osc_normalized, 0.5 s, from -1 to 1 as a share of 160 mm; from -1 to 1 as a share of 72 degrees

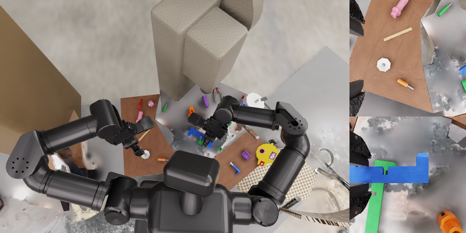R 325 -108 74, 2 2 -100, 88 -47 1, 28. L 255 233 220, 8 -15 -99, -87 -50 0, 70. Camera 20 58 1302, 32 1 -95, 6 -100 1

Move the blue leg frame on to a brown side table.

[-0.004, 0.352, -0.086, -0.009, 0.011, 0.056, 1.00, 0.000, 0.000, 0.000, 0.000, 0.000, 0.000, -0.68]
